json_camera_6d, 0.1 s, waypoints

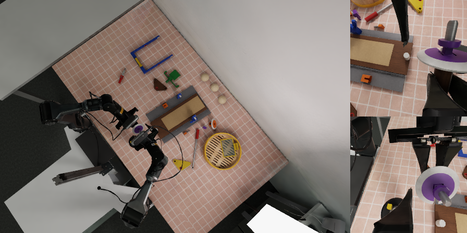R -179 80 1175, -50 -52 69, 74 -67 2, 84. L -216 45 1210, 46 49 74, -72 70 -1, 20. Camera 1400, 0 -14 -99
{"right": {"position": [-0.179, 0.080, 1.175], "rotation": [-0.456, -0.521, -0.722, 0.738, -0.674, 0.020], "gripper": 0.084}, "left": {"position": [-0.216, 0.045, 1.210], "rotation": [0.521, 0.528, -0.670, -0.719, 0.695, -0.012], "gripper": 0.020}}

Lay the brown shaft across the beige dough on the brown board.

{"right": {"position": [-0.169, 0.094, 1.155], "rotation": [-0.462, -0.517, -0.720, 0.731, -0.682, 0.021], "gripper": 0.084}, "left": {"position": [-0.216, 0.045, 1.210], "rotation": [0.526, 0.532, -0.664, -0.719, 0.694, -0.014], "gripper": 0.000}}
